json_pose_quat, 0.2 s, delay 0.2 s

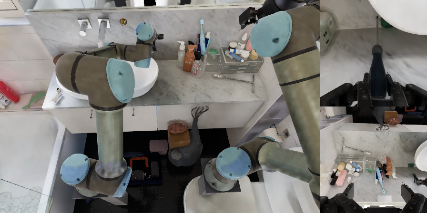R 374 -362 529, 51 2 -86, -2 100 1, 88. L 741 -4 200, 72 -9 -69, 10 99 -3, 34. Camera -199 -24 959, 52 -1 -85, -4 -100 -1
{"right": {"position": [0.374, -0.362, 0.529], "rotation": [0.263, -0.008, 0.965, 0.006], "gripper": 0.088}, "left": {"position": [0.741, -0.004, 0.200], "rotation": [0.393, 0.042, 0.918, -0.033], "gripper": 0.034}}

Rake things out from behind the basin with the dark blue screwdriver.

{"right": {"position": [0.374, -0.363, 0.529]}, "left": {"position": [0.740, 0.020, 0.202], "rotation": [0.398, 0.040, 0.915, -0.054], "gripper": 0.000}}
